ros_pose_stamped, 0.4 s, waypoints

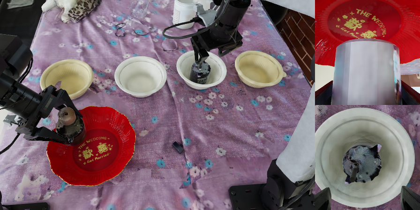R 373 -213 112, 14 5 -99, 33 -94 0, 76. L 170 154 103, -20 -66 -73, 95 -31 2, 64. Camera -82 -6 557, 55 -8 -83, -9 -100 4
right_pose: {position: {x: 0.3729, y: -0.2131, z: 0.1116}, orientation: {x: -0.983, y: -0.166, z: -0.074, w: 0.014}}
right_gripper: {position: 0.0762}
left_pose: {position: {x: 0.1695, y: 0.1539, z: 0.1032}, orientation: {x: 0.755, y: 0.543, z: -0.293, w: 0.223}}
left_gripper: {position: 0.0644}

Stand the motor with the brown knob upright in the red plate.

right_pose: {position: {x: 0.3727, y: -0.2133, z: 0.1116}, orientation: {x: -0.983, y: -0.165, z: -0.074, w: 0.014}}
right_gripper: {position: 0.0756}
left_pose: {position: {x: 0.1675, y: 0.1433, z: 0.1048}, orientation: {x: 0.721, y: 0.551, z: -0.337, w: 0.251}}
left_gripper: {position: 0.0233}
